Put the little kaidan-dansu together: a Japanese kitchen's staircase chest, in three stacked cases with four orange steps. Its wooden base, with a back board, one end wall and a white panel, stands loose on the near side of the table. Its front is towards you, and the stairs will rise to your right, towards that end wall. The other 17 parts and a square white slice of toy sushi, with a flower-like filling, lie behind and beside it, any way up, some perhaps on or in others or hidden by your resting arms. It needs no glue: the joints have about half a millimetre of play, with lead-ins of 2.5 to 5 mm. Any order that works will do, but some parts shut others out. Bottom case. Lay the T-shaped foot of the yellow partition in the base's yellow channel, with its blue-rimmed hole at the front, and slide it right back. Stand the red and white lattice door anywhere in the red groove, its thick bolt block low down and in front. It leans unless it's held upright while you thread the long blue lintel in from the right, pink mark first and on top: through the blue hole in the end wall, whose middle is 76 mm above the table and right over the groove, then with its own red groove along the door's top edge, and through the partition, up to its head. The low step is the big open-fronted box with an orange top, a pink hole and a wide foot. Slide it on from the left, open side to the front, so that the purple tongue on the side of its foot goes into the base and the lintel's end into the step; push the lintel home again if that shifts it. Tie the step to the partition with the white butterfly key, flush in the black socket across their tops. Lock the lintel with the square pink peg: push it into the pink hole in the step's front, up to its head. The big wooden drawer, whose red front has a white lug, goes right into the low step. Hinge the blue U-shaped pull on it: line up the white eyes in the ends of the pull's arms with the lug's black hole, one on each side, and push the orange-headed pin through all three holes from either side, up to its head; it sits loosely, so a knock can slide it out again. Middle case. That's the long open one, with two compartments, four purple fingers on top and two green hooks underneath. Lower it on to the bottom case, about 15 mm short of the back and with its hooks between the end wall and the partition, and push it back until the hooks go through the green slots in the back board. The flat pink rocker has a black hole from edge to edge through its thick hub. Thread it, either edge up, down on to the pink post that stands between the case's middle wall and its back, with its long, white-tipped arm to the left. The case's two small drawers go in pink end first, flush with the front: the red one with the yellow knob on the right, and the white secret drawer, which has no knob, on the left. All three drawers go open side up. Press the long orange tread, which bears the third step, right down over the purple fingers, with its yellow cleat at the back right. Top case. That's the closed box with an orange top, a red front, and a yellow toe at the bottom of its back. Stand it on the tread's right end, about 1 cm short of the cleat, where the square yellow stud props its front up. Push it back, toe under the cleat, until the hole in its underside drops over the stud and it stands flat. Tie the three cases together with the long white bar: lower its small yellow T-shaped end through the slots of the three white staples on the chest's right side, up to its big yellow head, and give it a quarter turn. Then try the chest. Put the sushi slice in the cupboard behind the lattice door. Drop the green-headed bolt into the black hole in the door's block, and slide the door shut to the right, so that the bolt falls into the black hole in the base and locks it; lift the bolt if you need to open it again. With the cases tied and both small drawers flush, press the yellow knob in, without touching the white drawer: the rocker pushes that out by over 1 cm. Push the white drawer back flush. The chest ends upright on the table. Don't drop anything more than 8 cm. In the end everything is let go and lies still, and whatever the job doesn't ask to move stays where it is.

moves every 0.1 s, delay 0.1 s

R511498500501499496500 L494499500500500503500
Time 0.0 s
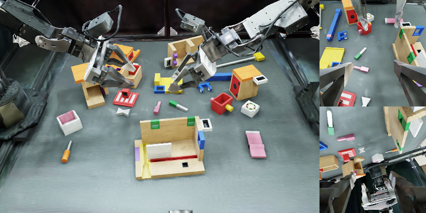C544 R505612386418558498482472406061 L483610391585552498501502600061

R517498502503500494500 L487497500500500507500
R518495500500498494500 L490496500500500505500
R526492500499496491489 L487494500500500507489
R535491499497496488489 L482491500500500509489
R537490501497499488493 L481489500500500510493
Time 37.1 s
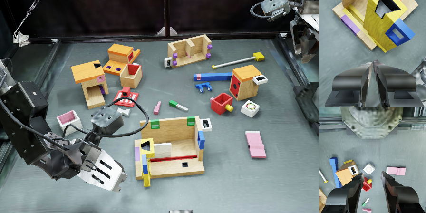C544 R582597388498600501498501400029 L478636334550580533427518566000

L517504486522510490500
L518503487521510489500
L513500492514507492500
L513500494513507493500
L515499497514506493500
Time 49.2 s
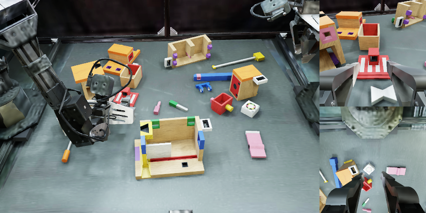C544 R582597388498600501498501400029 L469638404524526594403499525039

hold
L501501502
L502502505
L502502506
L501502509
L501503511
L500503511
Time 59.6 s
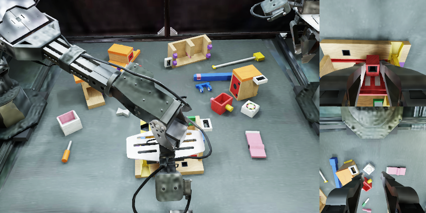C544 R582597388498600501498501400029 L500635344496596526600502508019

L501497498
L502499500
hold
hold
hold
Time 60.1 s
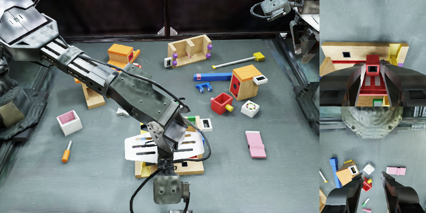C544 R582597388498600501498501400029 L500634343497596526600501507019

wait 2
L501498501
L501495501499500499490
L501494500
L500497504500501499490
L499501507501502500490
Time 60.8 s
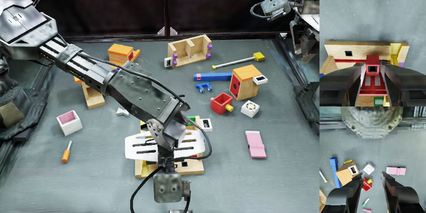C544 R582597388498600501498501400029 L501633343499597525600500507019

L498505508
L498508509
L498506507
L498507508
L497508508
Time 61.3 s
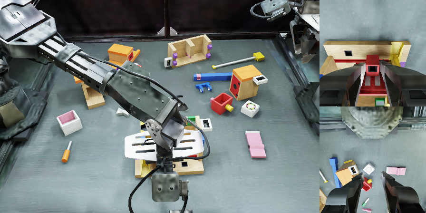C544 R582597388498600501498501400029 L501634344500597526600499505019

L497510507
L497510507500500502490
L498507506
L498505506
L497505505
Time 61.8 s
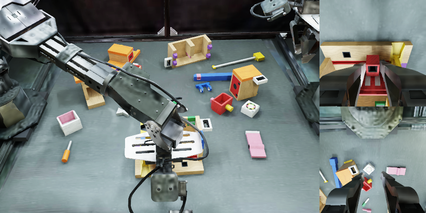C544 R582597388498600501498501400029 L501636345500597526600499504019

L497505505
L497504504
L497504504
L498504504
L499502503
hold
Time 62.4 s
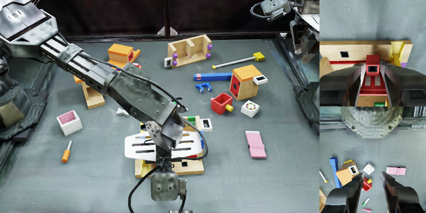C544 R582597388498600501498501400029 L500637346498597526600501504019

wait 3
L499503498
L497505497501500501490
L497507497
L497508496
L497510497
L498512498
L498513498
L498513499
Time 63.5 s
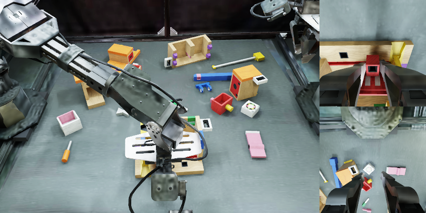C544 R582597388498600501498501400029 L500638346498597526600501504019

L499510501
L500508502501500500490
L500507501
L500506500
L500500500500500500490
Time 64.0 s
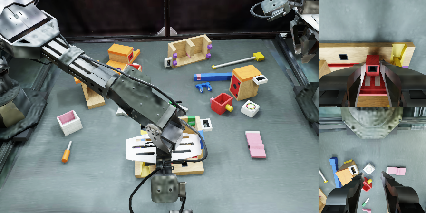C544 R582597388498600501498501400029 L500639346499597526600500504019

L500500500
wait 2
R499508512500500502500
R498516525501500503500
R499517526501502503500
R499518528501502504513
R499520530500500504513
R499522535500501505508
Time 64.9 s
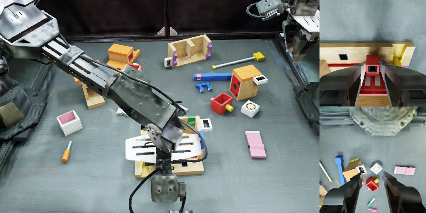C544 R581603398493600502499502400037 L500639346499597526600500504019

R500518526500501503500
R499519525500501503500
R498521527499500503500
R499524534499501504500
R500519525499502503500
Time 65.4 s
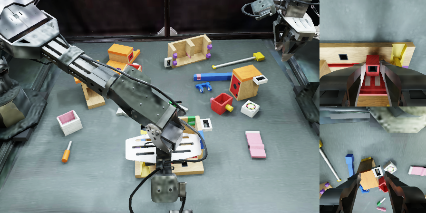C544 R580610411486599502500502400041 L500639346499597526600500504019

R499519524500501503500
R498522526500500503500
R499526532499501504500
R500520524499501503500
R499521519499501503500
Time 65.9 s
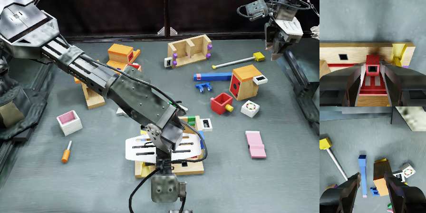C544 R579619424481598503499502400041 L500639346499597526600500504019

R497522514499500503500
R497522514499501503500
R498518512499501503500
R498516509
R500511505
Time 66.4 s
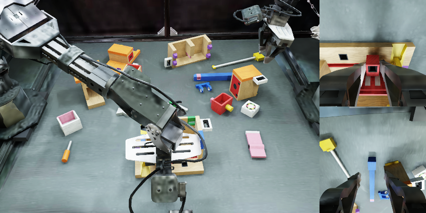C544 R578626431477597502499502400041 L500639346499597526600500504019

R500510501
R500510498
R499510498499500501500
R499510497
R499510497
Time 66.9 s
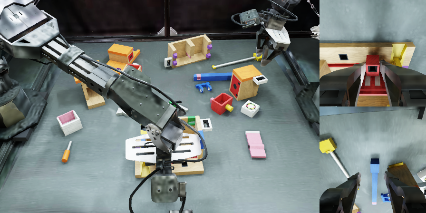C544 R577630433476597502499502400041 L500639346499597526600500504019

R500510498
R500508497
R501505496
R501503496
R501502496
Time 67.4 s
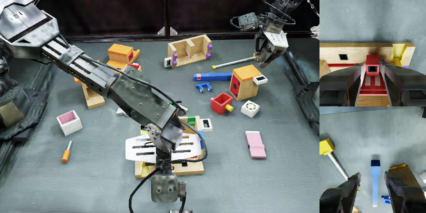C544 R576632433475597502498502400041 L500639346499597526600500504019

R501502496
R501501497
R501501497
hold
hold
hold
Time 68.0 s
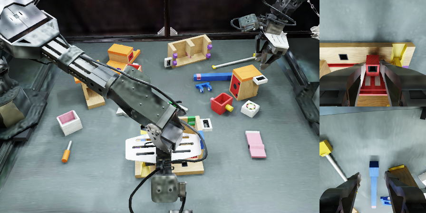C544 R577633432476597501498501400041 L500639346499597526600500504019

hold
R499503500
R498506500
R498507500
R497507499
R497508499
R497508499
R497508500
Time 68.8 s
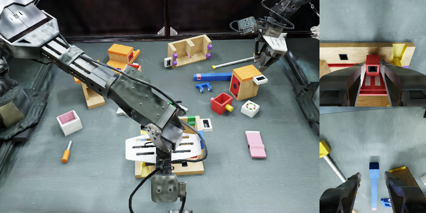C544 R576636432475597502498501400041 L500639346499597526600500504019

R496508499
R497508499
R497508499
R497508500
R497508499
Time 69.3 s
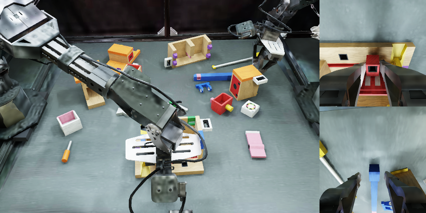C544 R575639432475597502498501400041 L500639346499597526600500504019

R497508499
R497508499
R497507499
R498505499
R499503499
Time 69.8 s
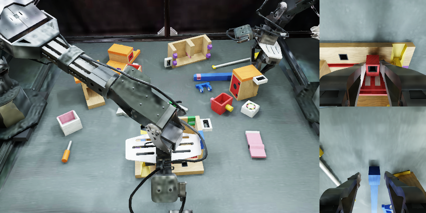C544 R574642432475597501498501400041 L500639346499597526600500504019

hold
hold
hold
R500501499500500500460
R499500500500500500460
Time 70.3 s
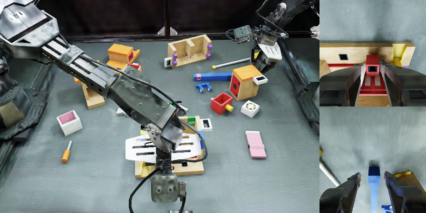C544 R574642432475597501498501400035 L500639346499597526600500504019

R499500500500500500472
R500500499500500500480
R500500499500500500480
R499500500500500500480
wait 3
R499496505501501501490
R498492509502502502490
R499481508502502502490
R499469508502501502490
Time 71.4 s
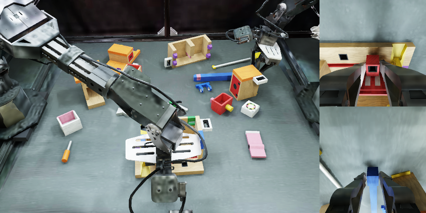C544 R574641432475597501499501400022 L500639346499597526600500504019

R503454505
R507444502
R511445486501500500490
R513451471499498499490
R511463464
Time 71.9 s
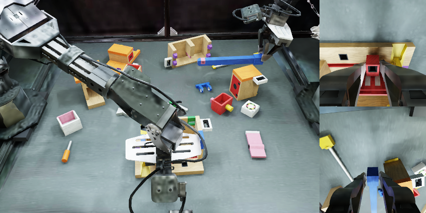C544 R577623429475597501498501400022 L500639346499597526600500504019

R507472463
R506479463501499501490
R505489474
R504494473
R504497468499500500490
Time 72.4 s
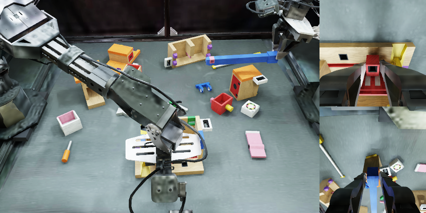C544 R580613415474597501500502400022 L500639346499597526600500504019

R504498460
R503498472
R502501472500498500490
R502503469500499501490
R502504463
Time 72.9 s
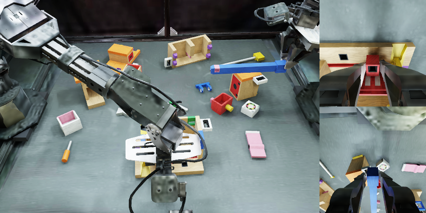C544 R581612401474597501500501400022 L500639346499597526600500504019

R501505462
R500507462499498500490
R499506469
R499508469
R498510468
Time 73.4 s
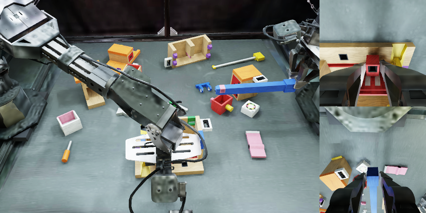C544 R582615384473596499502499400022 L500639346499597526600500504019

R498511467501497500490
R497513466501497500490
R496514466
R495515463501498500490
R496511474
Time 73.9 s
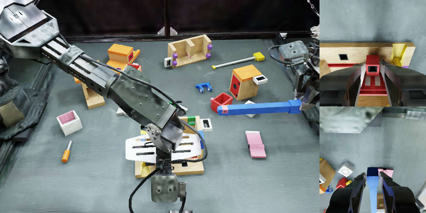C544 R582620369473596498502499400022 L500639346499597526600500504019

R492510478
R489509480
R488508479500498501490
R488505480
R489503483
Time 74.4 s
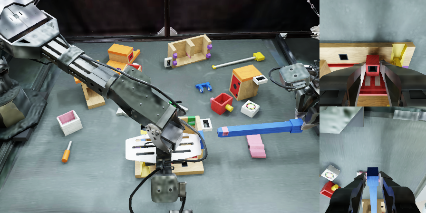C544 R580626360474597499505500400022 L500639346499597526600500504019

R491501488
R489498491
R487497494
R486496495
R485496497
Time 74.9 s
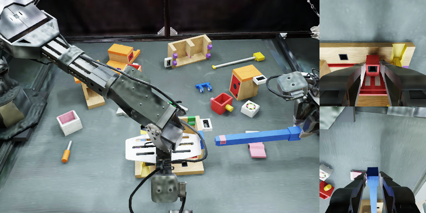C544 R578627356474597498506500400022 L500639346499597526600500504019

R484496498
R486497498
R489496498
R492496498
R492495498
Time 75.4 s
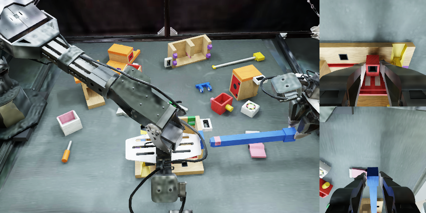C544 R576628356474597499506500400022 L500639346499597526600500504019

R493496498
R493496498
R494497499
R496498500
R498499500
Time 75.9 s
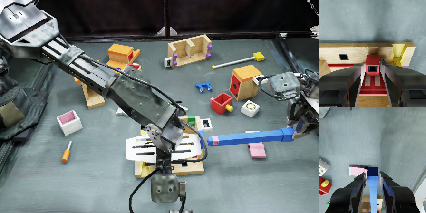C544 R574627355473596498505499400022 L500639346499597526600500504019

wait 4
R502502502
R504504504501501499490
R504505505
R503505505502501500490
R501505505
R499503503501500500490
R498501500500499500490
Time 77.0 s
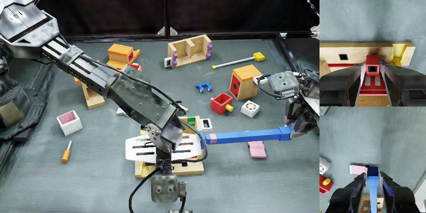C544 R573627356472596499505500400022 L500639346499597526600500504019

R496499499499499501490
R497498498
R498498498
R499499499
hold
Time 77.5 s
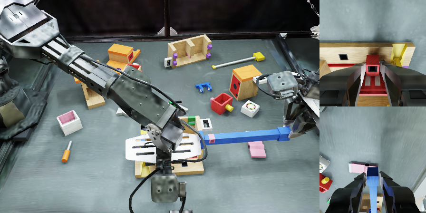C544 R572627356471596498506500400022 L500639346499597526600500504019

hold
R498500499
R496500500
R494500500
R493500500
R491499500
R488498499
R500500500500500500490
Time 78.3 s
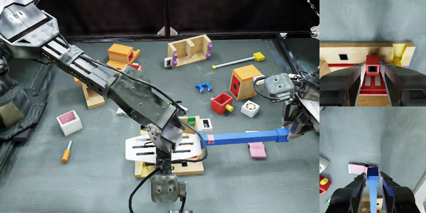C544 R572628356474596499506500400022 L500639346499597526600500504019

R500500500
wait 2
R502500501500499500490
R505501501
R508500501
R510500502500500499490
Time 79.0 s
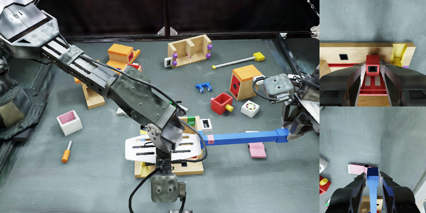C544 R571627355474596498506500400022 L500639346499597526600500504019

R511501502
R506501502
R501501501
R498501501
R498500500500501499490
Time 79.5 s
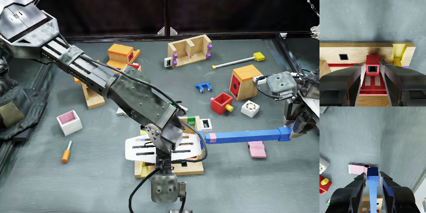C544 R573627356474596498506500400022 L500639346499597526600500504019

hold
hold
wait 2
R498501500
R497501500
R495501500
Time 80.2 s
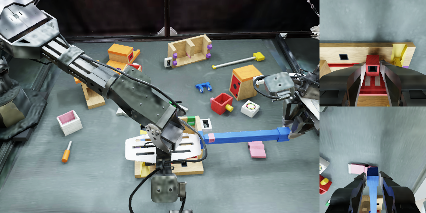C544 R572627356474597498505500400022 L500639346499597526600500504019

R494501499
R492500499
R489499499
R487498499
R484496499
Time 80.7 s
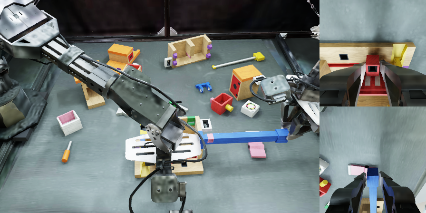C544 R571628355477597499505500400022 L500639346499597526600500504019

R483495499499500503490
R500500500500500500490
R500500500
hold
hold
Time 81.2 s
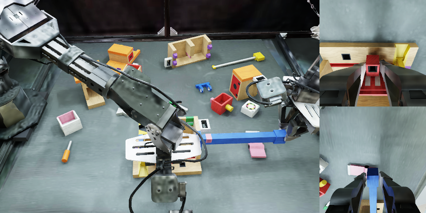C544 R570629355479598500506501400022 L500639346499597526600500504019

R502498500500500498490
R504495500499501497490
R505494499499501496490
R505493500499501495490
R501495500499500497490
R497497500
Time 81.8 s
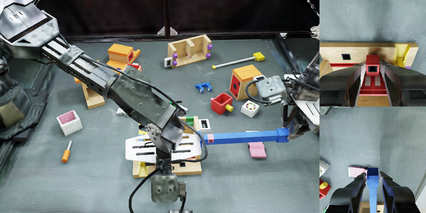C544 R572627355483599499505500400022 L500639346499597526600500504019

R497499499
hold
hold
hold
hold
hold
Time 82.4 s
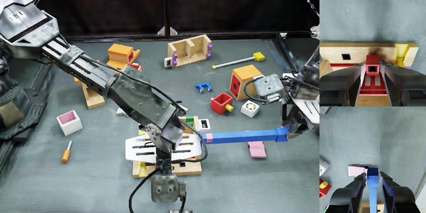C544 R571627355484599499504499400022 L500639346499597526600500504019

hold
hold
R498500500
R495500500
R494500499
R494500499
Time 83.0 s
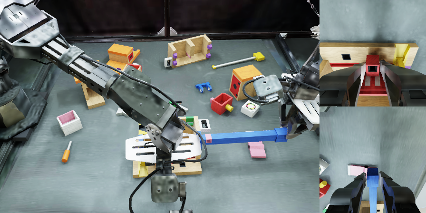C544 R570627355484599499505499400022 L500639346499597526600500504019

R493499499
R492499500
R491499500
R490499499
R491499498
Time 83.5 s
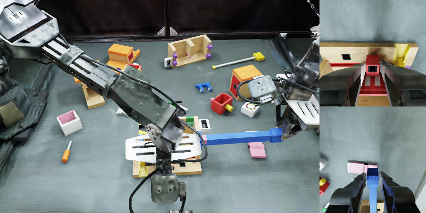C544 R568627355485599499504500400022 L500639346499597526600500504019

R492499499
R492499499
R492498499
R492499499
R492499498
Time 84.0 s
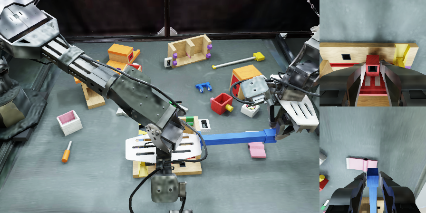C544 R564627355484599499504500400022 L500639346499597526600500504019

R493499499
R492499499
R491499499
R492499499
R493499499
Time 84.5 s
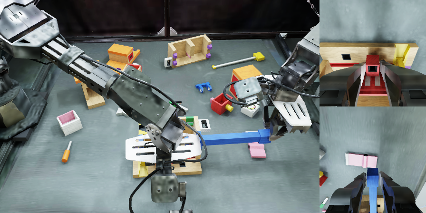C544 R561627355485599499504500400022 L500639346499597526600500504019

R492498498
R492498499
R492499499
R492498498
R493498499
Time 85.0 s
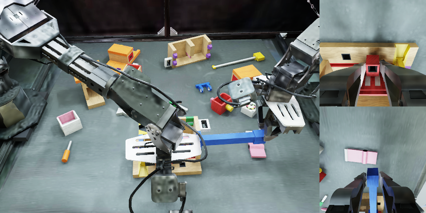C544 R557627354485599499504500400022 L500639346499597526600500504019

R493498499
R492498499
R493499499
R493498498
R492498499
